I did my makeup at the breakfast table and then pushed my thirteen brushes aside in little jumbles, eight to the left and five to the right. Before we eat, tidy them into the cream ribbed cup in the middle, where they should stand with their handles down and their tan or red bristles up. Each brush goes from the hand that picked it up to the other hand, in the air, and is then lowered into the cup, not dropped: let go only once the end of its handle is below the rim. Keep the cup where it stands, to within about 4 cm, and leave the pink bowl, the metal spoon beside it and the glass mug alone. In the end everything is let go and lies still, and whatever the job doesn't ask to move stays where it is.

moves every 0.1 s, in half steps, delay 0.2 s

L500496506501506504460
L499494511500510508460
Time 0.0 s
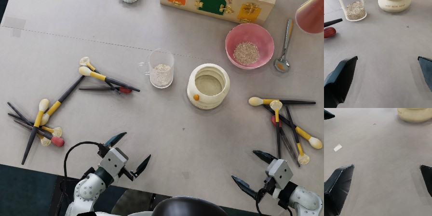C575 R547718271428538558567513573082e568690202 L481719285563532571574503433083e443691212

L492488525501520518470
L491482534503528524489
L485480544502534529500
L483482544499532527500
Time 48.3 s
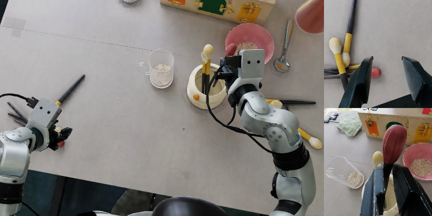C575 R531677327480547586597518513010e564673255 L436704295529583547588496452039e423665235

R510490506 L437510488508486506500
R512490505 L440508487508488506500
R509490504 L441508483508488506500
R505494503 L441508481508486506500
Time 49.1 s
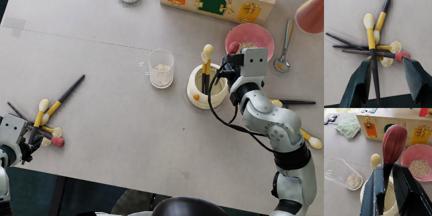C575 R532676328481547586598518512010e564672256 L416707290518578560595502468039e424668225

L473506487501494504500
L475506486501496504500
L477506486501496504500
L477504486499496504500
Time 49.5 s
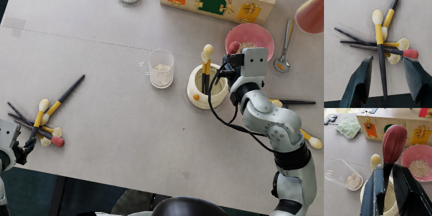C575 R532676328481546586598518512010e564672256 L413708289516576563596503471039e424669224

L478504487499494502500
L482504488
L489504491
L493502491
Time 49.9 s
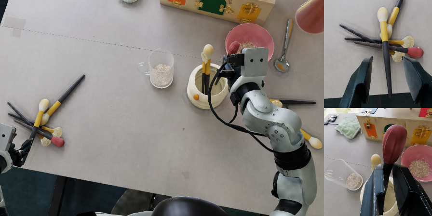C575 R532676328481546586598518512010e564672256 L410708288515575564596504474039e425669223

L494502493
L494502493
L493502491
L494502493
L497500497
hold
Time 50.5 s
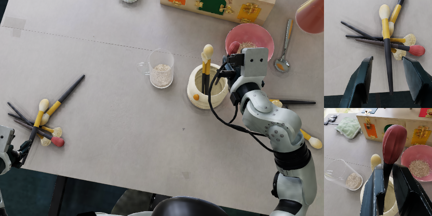C575 R532676328481546586598518512010e564672256 L410708287514576564597504474039e425669223

hold
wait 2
R499508498 L503502503502498499489
R499518498 L505504505501496498489
R496538495 L512520513502490493494
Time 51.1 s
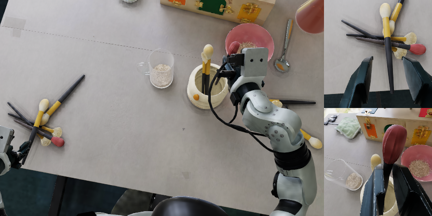C575 R532676328481546586598518512010e565673255 L410708287513576563596505474035e425669223

R496554493 L515540519503486487500
R491562490 L516552520503490489500
R487560491 L511558516500494492500
R487560491 L508552512
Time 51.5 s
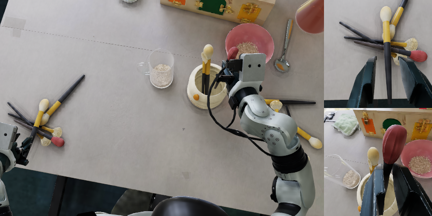C575 R532685326481547586598518511010e565677252 L412714291513574566598501480029e425673225

R489560491 L505544509
R489554491 L504530505
R489548491 L502518501
R490536492500498500514 L502510501
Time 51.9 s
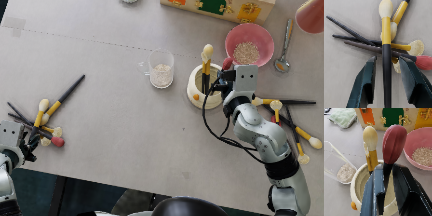C575 R531694325482547586598518511010e564682249 L412720292513574566598500481029e426676226

R492528494500498500512 L505504503
R493516496500498500509 L502504501500500500471
R495514497 L502502501500500500471
R495510497 L505502503502500499485
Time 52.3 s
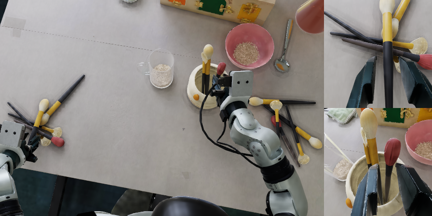C575 R531698325481546587598518511021e564684248 L412721292513575565598500481016e426677227

R495510495 L504502501499500498489
R495510495 L504500501499502498489
R495510495 L502496499500500500489
R497506497 L500478500
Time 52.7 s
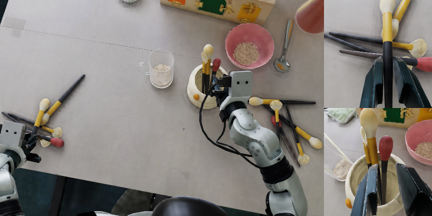C575 R530699324481546587598518512021e564685247 L413721292513574566598500481012e426677227

R498504499 L501462502
L501466502
L501466504
L501468502
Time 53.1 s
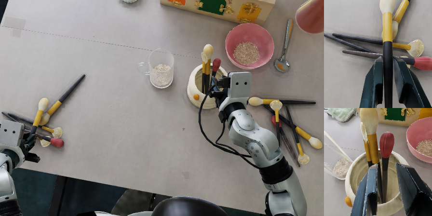C575 R530699324481547586598518512021e564685247 L412717292512575565598501481012e426675226

L501468502
L501470502
L501476502
L500478500
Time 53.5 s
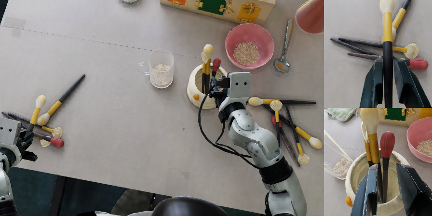C575 R530699324481547586598518512021e564685247 L412713292512575566598501481012e425673226

L501480502
L500480500
L501482502
L500486500
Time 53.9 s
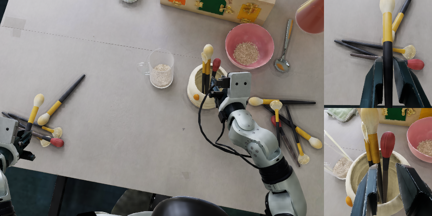C575 R530699324481547586598518512021e564685247 L412710292512574566598501481012e425672226

L501492502
L500494500
L500496500
L500496500
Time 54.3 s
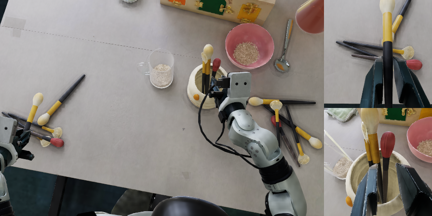C575 R530699324481547586598518512021e564685247 L412709292512574566598501481012e425671226

L500496500
hold
hold
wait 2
R504492491 L517500502503506497490
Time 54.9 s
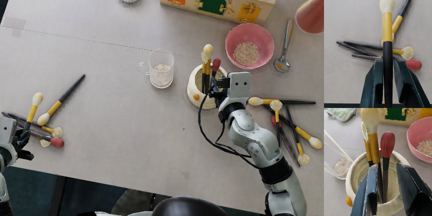C575 R530699324481547586598518512021e564685247 L412708292512574566598500481012e425672225

R505484482 L534500503509510493490
R506474467 L561500502516516491490
R506468461 L577500501520518488490
R505466457 L584498502520520490490
R493470458501496510500 L585496501520520490490
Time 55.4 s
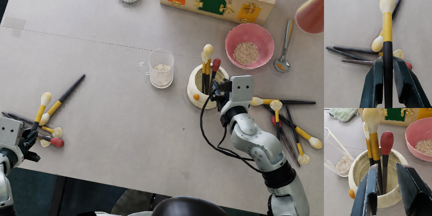C575 R531696320481546586598518512021e566685245 L421708292521568570597497474012e426674223

R482478459500492516500 L589496498522520488490
R477482461501490520500 L591496498522518488490
R484486473502494514500 L566496498516514491490
R480490472501492518513 L568494498514514492490
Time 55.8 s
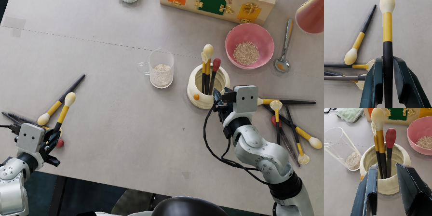C575 R529692313475545586596524515021e568687241 L435708292533558575593495464012e430679218

R473492468502492522513 L573494494516514489490
R465492462501488527507 L589494490519516486490
R474490474503492520500 L565494495514512490490
R472490474503490520500 L567494494514512490490
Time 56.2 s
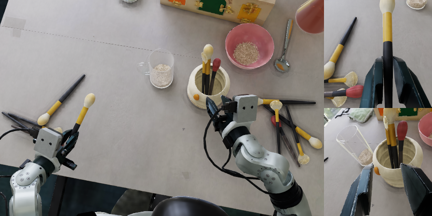C575 R525691307466541585591535519033e568689237 L447707291542548577589493456012e434683215

R469492469503490524500 L575494492516512489490
R463492463501488527500 L590490488519514486490
R472492473501490520500 L568492492514512490490
R471492471501490520500 L570490491514512490490
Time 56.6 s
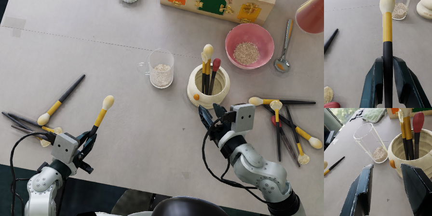C575 R519690302456534583584548525033e566693232 L459706289550538578586491449012e439686211

R468494467503488524500 L578488489517514487490
R462494461502486529500 L592484487520516484490
R472492473503490518500 L570486491515512487490
R472494473503492518500 L573484492515514486490
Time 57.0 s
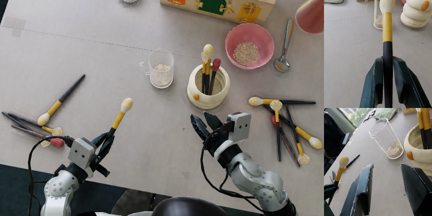C575 R515689297447527580575558530033e565695227 L469705288556529578582491444012e442689210

R466496466502490522500 L582480490516514483490e515512500
R463498463501488525500 L590478488520516482490e517514502
R471494471501490518500 L573480488517514485490
R477496477501492512500 L562480491513512486490
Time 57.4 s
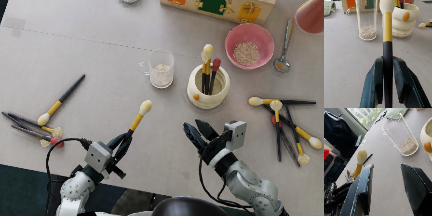C575 R510688292440519578566567535033e563697223 L480703287563518576578491438012e446691209

R482500480500492508500 L557482495511510487490
R483502484500494508500 L552482494511510487490
R486502485500494506500 L546484494509510487490
R488502487498496507500 L540486493507508488490
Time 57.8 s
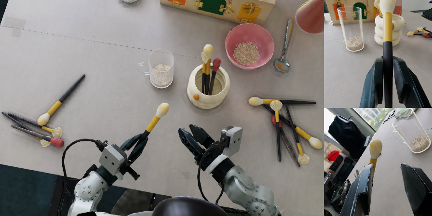C575 R508687289437513576561570538033e561699220 L489701286568509573573491433012e448693210

R488502487497496505500 L536488494508508490490
R489502489497496505500 L534486495508506490490
R489502489499496504500 L529488494506506490490
R491502490 L529486494504506491490e498504507
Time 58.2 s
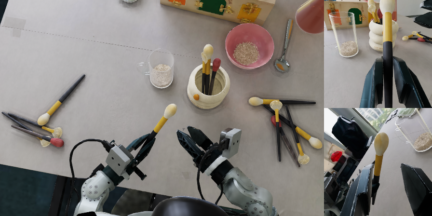C575 R507687288436512576559571538033e561699219 L492700286570505572572491431012e449694211

R492504492 L531486493504508491490e496504509
R492502492 L529486494504506491490
R492502492 L523486494504504491490
R494502493 L517488495502504493490
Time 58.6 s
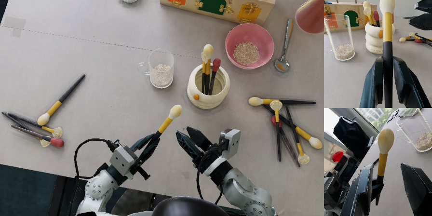C575 R507687288436511576558572539033e560699219 L494700286571503570570491429012e448694212

R497502497 L515490496502504493490
L515490496502504493490
L513490496503502495490
L511492495
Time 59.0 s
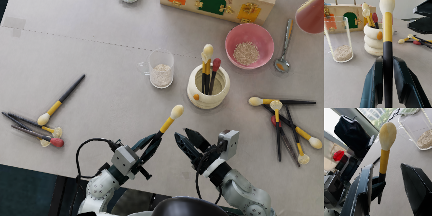C575 R506687287435512575558572539033e560699218 L495700286571502570570490429012e449695212

L507492496
L506494498
L504496499
hold
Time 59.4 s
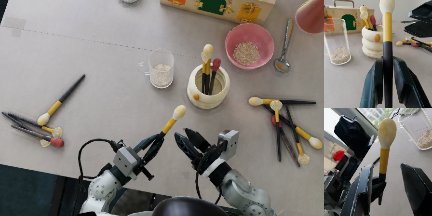C575 R506687287435512575558572539033e560699218 L496698285572500569569490428012e449695212

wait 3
R499500502
R497498503
R487498514
R480500524
R477504529
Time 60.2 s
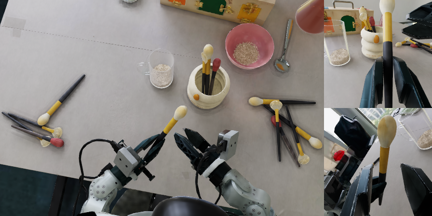C575 R505687288435511575557572539033e559700220 L497698285572499569569490428012e449695212

R479508529
R484506523
R488504518
R495504512
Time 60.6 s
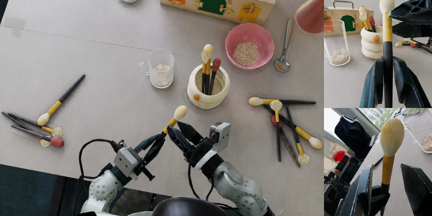C575 R501687292435511575557572539033e557700224 L497698285572499569569490428012e449695212

R498500507
R499500504500500500467 Le489496505
R499496502500500500467 Le489496505
R499496502500500500481
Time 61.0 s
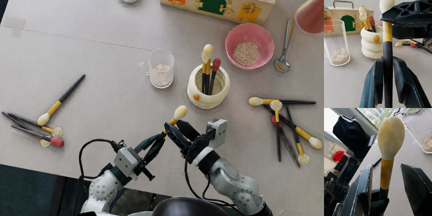C575 R500688293435512575558572538019e556700226 L497698285572500569569490428012e449695212

R501498502502500499488
R501498502500500500488
R501498502500500500488
L500500500499502498528
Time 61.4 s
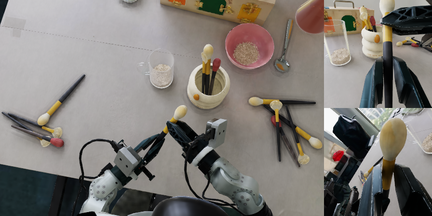C575 R500688294435512575558572538013e556700226 L496698285572500570569491428012e448695212

L500502500498502499528
L495502497498500501521
L490502494
L484500486
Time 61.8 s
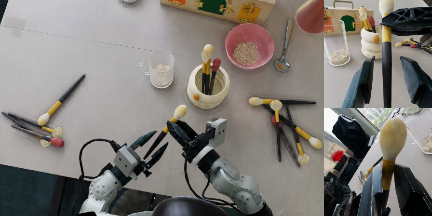C575 R500688294435513575558572538013e556700226 L496698285572499569569489428039e448694212

L478498481
R503498503502500499490 L463496477501502504500
R504496507 L452494476499502504500
R514484527506500490490 L435498489491502513500
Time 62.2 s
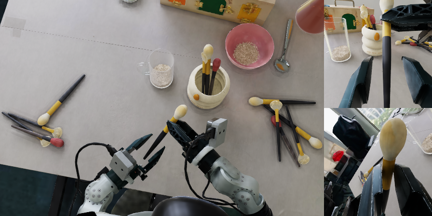C575 R501687294435512575558572538013e557700228 L492699281573501569568490428039e445690209

R522474544508500483490 L422498505489502520500
R528476548505500480490 L425500513487502520500
R530474550504502478490 L426512527484498523500e448462529
R529468554508502475490 L428526541482496526500e449468541
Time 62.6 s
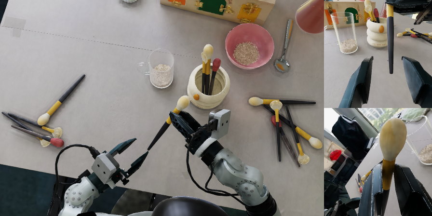C575 R503683300435513575563565542013e558697234 L482698281574511566567492426039e439684209

R529464552509504473490 L430532546483494528500
R528468550509504473490 L429534553482492526500
R528468548509504473490 L433536558481492528500
R528468550509504473490 L434538560481490528500
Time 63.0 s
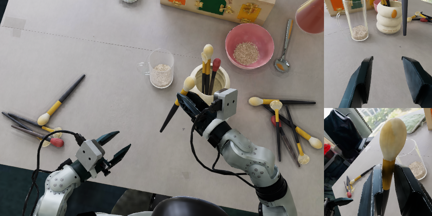C575 R507676309438518577572552546013e562689244 L472702287572528564568494427039e431679217

R528466548511504472490 L434538562480490526500
R530466550510504470490 L432538562480488526500
R530470548510506470490 L435534559480488526500
R530476550510506468490 L433532558478488527500
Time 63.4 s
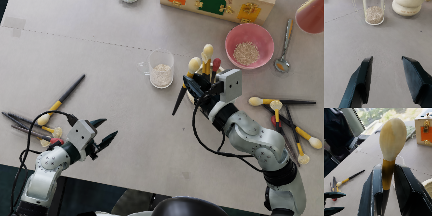C575 R510670317442523578580536549013e563680252 L463709298564546561570497428039e427677228

R531480554509506466490 L429528559476488527500
R530482550508504469490 L432522554477488523500
R532496547507504471490 L426516549475488523500
R534508547505504474490 L420512547473488524500
